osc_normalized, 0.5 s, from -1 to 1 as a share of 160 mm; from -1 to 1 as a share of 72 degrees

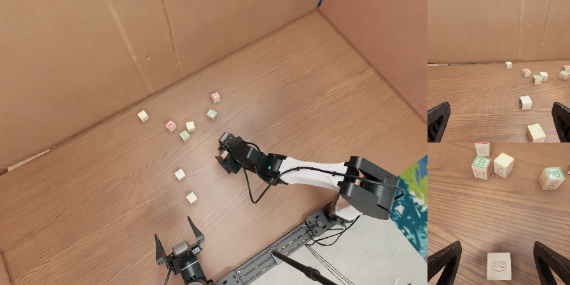R 388 -39 71, 69 25 -68, 34 -94 0, 73. L 244 236 183, 99 -8 -9, -8 -100 -2, 98. Camera 199 127 958, 26 -16 -95, -53 -85 0

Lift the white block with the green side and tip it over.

[-0.009, 0.002, -0.147, -0.002, 0.001, 0.009, -0.48, 0.000, 0.000, 0.000, 0.000, 0.000, 0.000, -1.00]
